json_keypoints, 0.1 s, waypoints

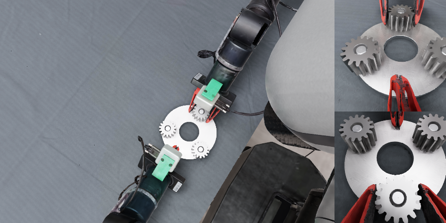R 228 -51 24, 1 72 -69, 100 -1 1, 42. L 233 66 17, 1 -87 -50, -100 0 -2, 0. Camera 200 150 708, 14 -22 -96, -84 -54 0
{"right": {"points": [226.6, -137.9, 106.9, 197.4, -51.2, 23.3, 259.5, -51.7, 24.2]}, "left": {"points": [231.8, 169.4, 77.4, 222.7, 65.6, 17.0, 242.7, 65.5, 17.5]}}

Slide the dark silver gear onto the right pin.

{"right": {"points": [226.4, -135.8, 106.1, 190.0, -49.2, 22.4, 266.1, -49.8, 23.2]}, "left": {"points": [231.3, 174.8, 71.6, 221.8, 72.9, 8.2, 241.8, 72.8, 8.4]}}
